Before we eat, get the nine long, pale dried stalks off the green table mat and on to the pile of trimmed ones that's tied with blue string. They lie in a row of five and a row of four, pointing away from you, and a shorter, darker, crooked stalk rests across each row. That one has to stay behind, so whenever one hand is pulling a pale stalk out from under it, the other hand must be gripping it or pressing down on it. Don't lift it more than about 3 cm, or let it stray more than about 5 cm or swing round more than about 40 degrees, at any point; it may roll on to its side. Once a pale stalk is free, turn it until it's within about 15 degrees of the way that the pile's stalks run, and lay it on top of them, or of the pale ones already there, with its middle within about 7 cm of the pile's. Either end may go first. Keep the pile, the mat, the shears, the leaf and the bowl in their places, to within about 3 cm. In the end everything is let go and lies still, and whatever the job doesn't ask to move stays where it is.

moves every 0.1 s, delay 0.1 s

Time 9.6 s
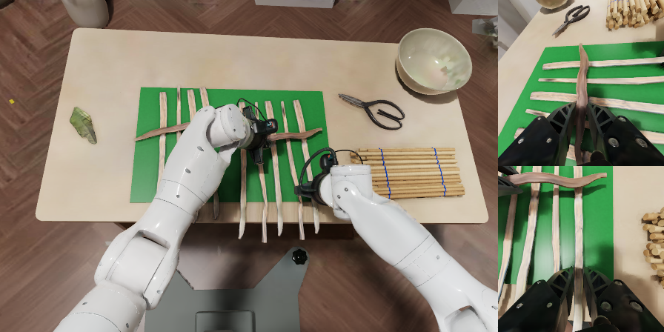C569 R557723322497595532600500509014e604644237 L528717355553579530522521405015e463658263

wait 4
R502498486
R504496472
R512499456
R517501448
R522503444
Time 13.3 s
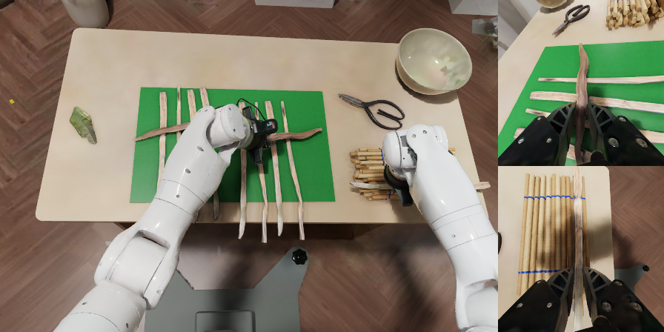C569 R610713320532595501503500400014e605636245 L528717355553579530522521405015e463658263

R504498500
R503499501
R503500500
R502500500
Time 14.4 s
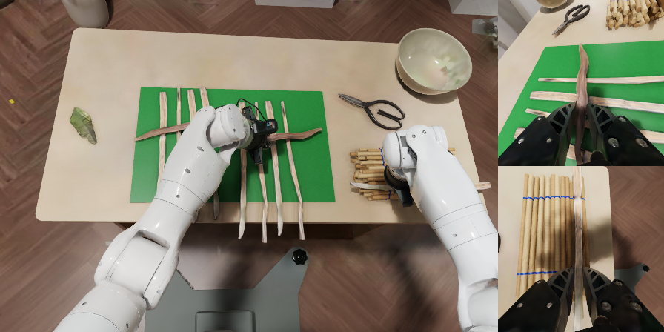C569 R610713320533594501503500400015e606635245 L528717355553579530522521405015e463658263

R500500500500500500506
hold
hold
hold
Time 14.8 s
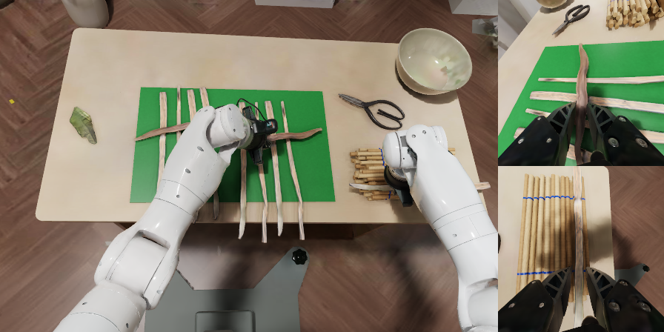C569 R610713320533594501503500400022e606634245 L528717355553579530522521405015e463658263

hold
R499487500500499500500
R498475500
R490478502501491500500
R482487502502483499500
R474497499501477499500
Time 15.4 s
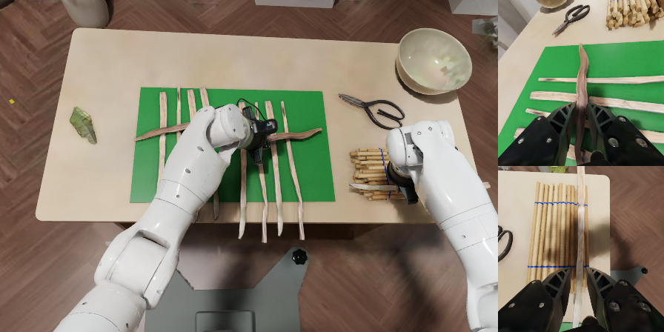C569 R608707321533594504511501401022e608631244 L528717355553579530522521405015e463658263

R471501497501474499500e508489492
R469503497501473499500e508489493
R471500498502474498500
R470499499502474498500
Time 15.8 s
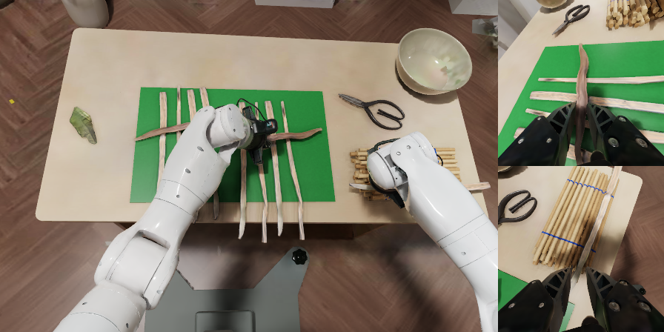C569 R596707321530594518545502411022e610628240 L528717355553579530522521405015e463658263

R469502497501473499500
R468503497501473499500
R469503497501474498500
R468502497501474499504
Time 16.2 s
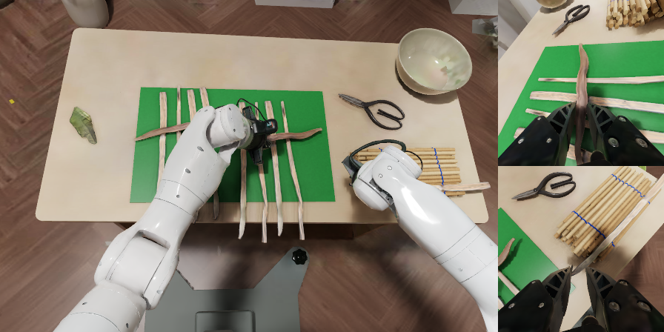C569 R584707321523592530575503434022e612627238 L528717355553579530522521405015e463658263

R468502497501474499500
R469502497501474498500
R468503497501473499500
R468502497501473499500
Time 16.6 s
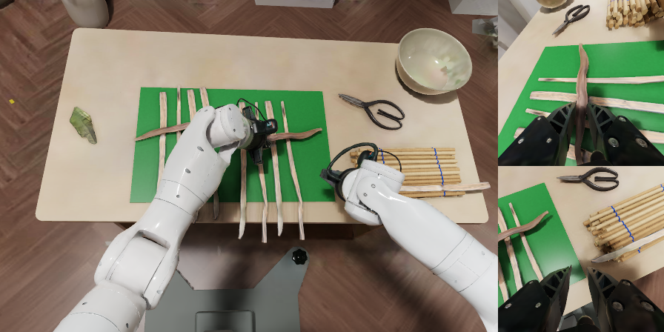C569 R571708321512591539594502467026e612627237 L528717355553579530522521405015e463658263

R470501497501474499500
R463507498501476499500
R457512498501478499500
R458517497500486500500
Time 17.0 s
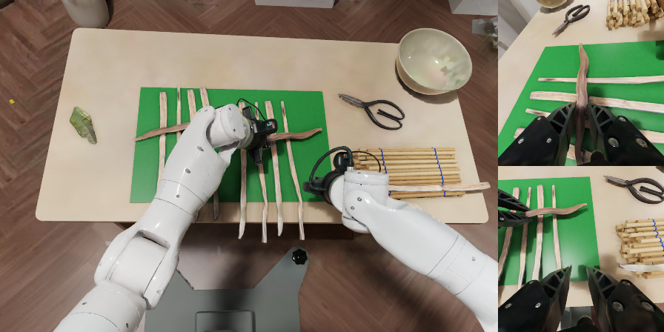C569 R558710321499591542600500503026e611628238 L528717355553579530522521405015e463658263

R467519497500495500500
R481513498
R490505497
hold
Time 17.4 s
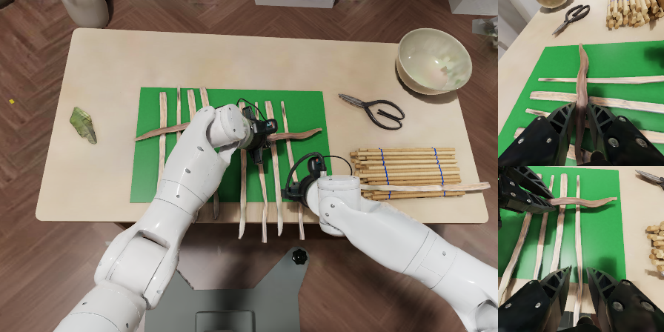C569 R548715321495590542599500511026e607633243 L528717355553579530522521405015e463658263

hold
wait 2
R499510500500497500500
R500519500500495500500
R503522497499497500500
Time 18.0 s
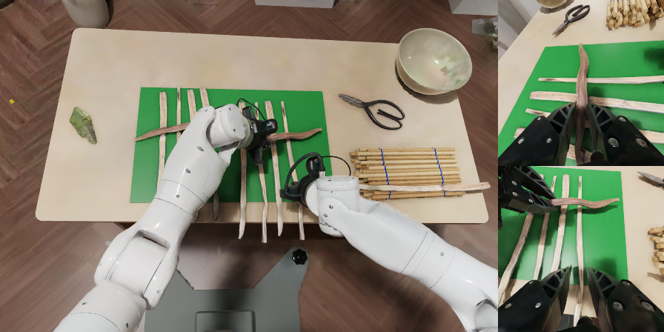C569 R547717321494590543599500513026e607633243 L528717355553579530522521405015e463658263

R502518497
R501510499499500500474
R500505499499500500474
R500501500500500500487
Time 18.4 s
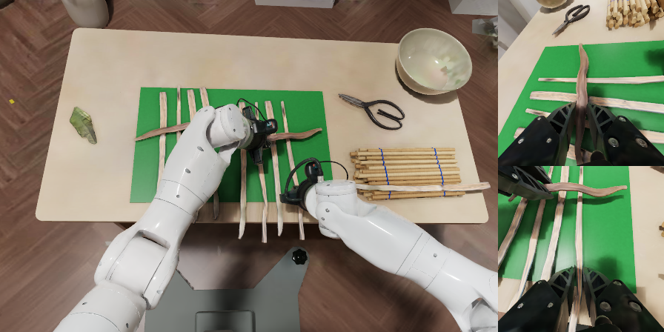C569 R548723321493590542599500515012e607635243 L528717355553579530522521405015e463658263

R500501500500500500491
R500501500500500500491
R500501499500500500491
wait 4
R502498484
R505496469
R515498456
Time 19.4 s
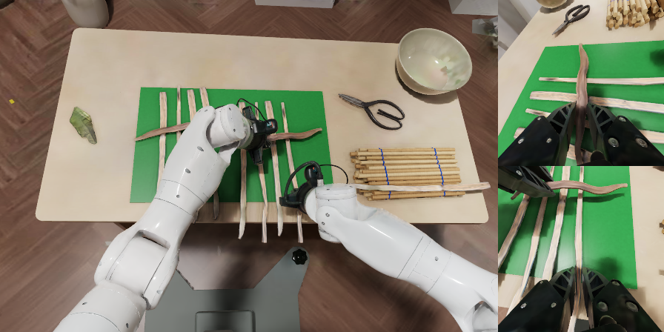C569 R547722317493590542599501515010e608634240 L528717355553579530522521405015e463658263

R523499450
R531501448
R536501450
R540499453
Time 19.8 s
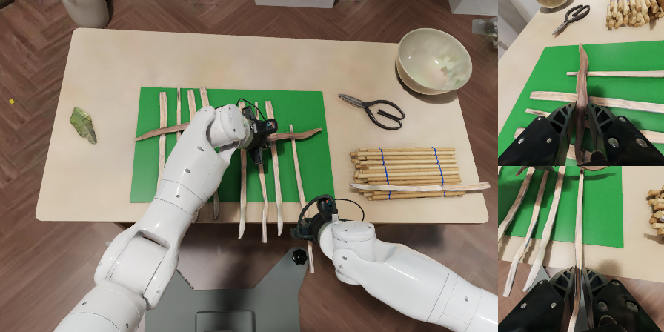C569 R554722298492590543599501516010e615625228 L528717355553579530522521405015e463658263

R540497454
R541481472
R542467489499502498491
R545459513501511498491
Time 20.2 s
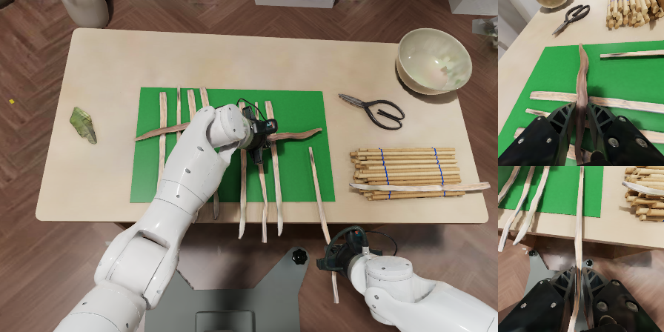C569 R568718283492591541599502515010e619610214 L528717355553579530522521405015e463658263

R546460524501519498491
R536474531502524498491
R527488533502527498491
R516496532502526500491
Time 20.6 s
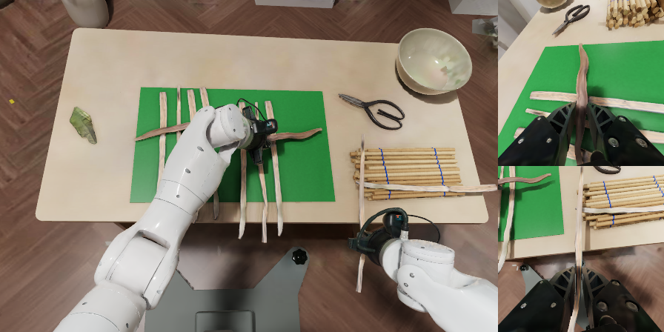C569 R584707290506591541599499486010e619604209 L528717355553579530522521405015e463658263

R514496532502526501491
R515497531501526500491
R514497532501526500491
R513497533502526500491
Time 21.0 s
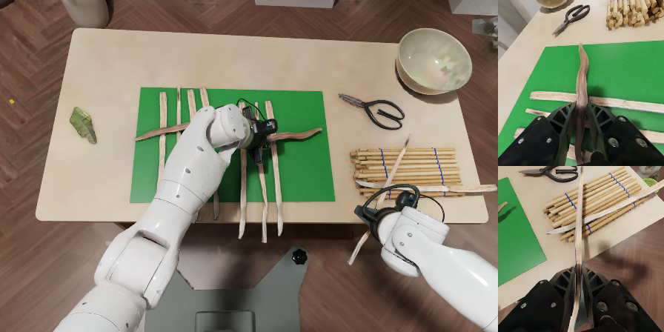C569 R592707300522591535586499449010e619613218 L528717355553579530522521405015e463658263

R514497532502527500491
R513498531501527501491e488530529
R513498532501527501491e485529530
R513502527500527501491
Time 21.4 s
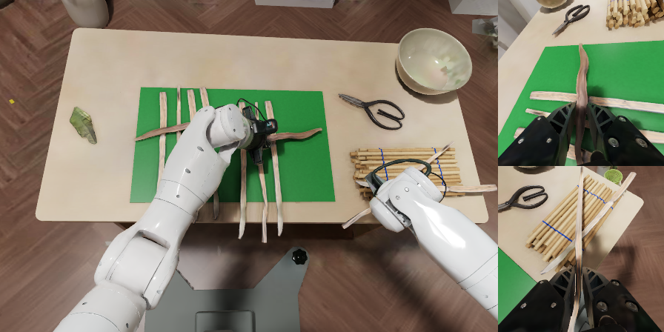C569 R600705312535590525560499420010e615622230 L528717355553579530522521405015e463658263

R513501528500527501491
R513497531502527501491
R512497530502526501491
R508504524501519500491
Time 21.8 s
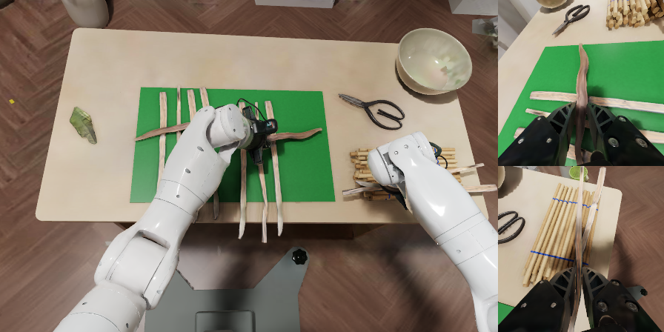C569 R607707321541590510524499403010e609630243 L528717355553579530522521405015e463658263

R505511518501513500491e484501524
R501517508500507501491e491498515
R502514506
R500507503
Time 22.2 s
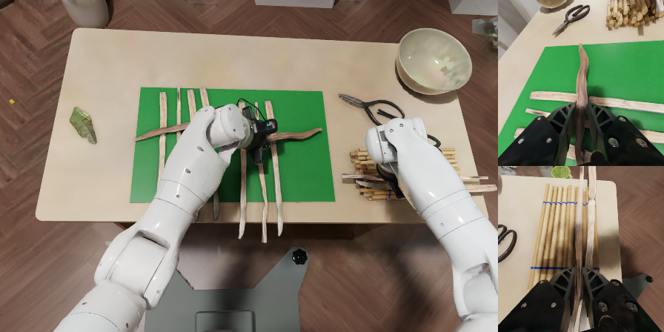C569 R609712326542591503509500400010e603632251 L528717355553579530522521405015e463658263

R499503501
hold
hold
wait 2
R500499500500500500514
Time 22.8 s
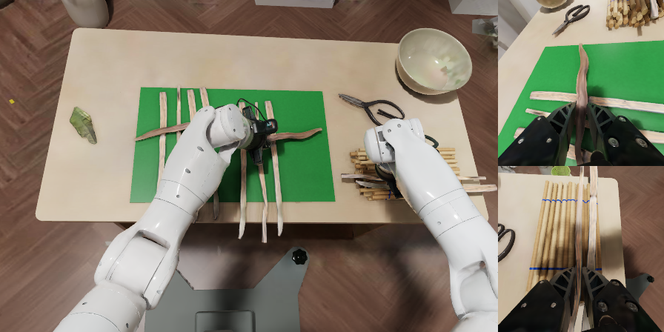C569 R609713326542591503508500400010e603632251 L528717355553579530522521405015e463658263

R500499500500500500508
R500499500500500500505
hold
hold
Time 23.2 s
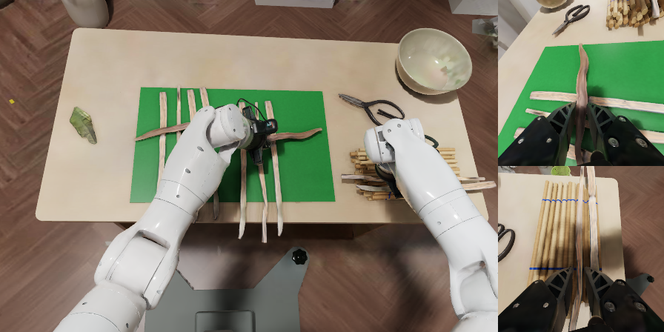C569 R609713326542591503508500400018e603632251 L528717355553579530522521405015e463658263

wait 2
R499487500
R498474500500498500500
R488478501501490500500
R478489499501484500500
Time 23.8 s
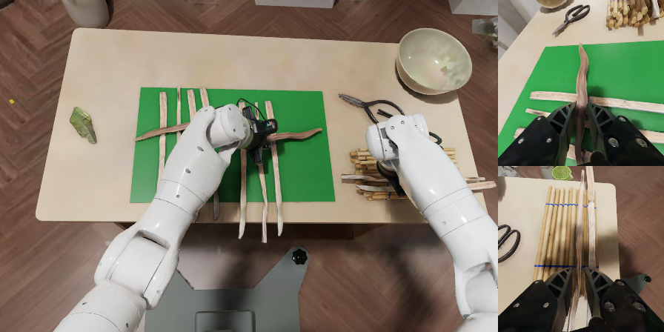C569 R607708326542591505512500401017e604630251 L528717355553579530522521405015e463658263

R466499496500477500500e508490493
R461502494500474499500e508490494
R460500495500472499506
R460500496500472500506
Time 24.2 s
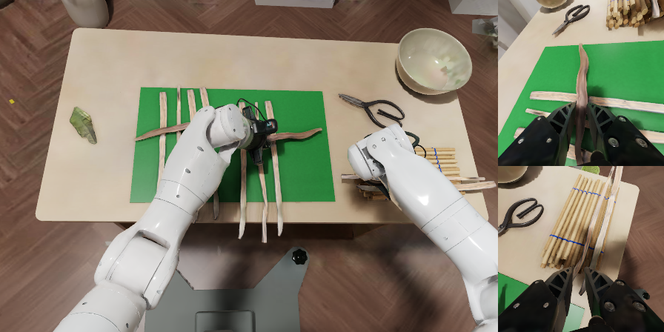C569 R593707325538591518543500410018e607627248 L528717355553579530522521405015e463658263

R460502494500473500505
R459503493500473500500
R458504493500472500500
R458504493499473500500
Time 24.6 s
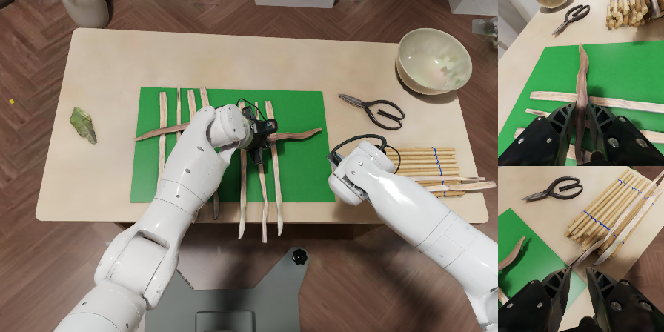C569 R576707325528590532575500434024e608627246 L528717355553579530522521405015e463658263

R458504492499473500505
R457503494500472500505
R456503494500472500505
R456503494500473500500
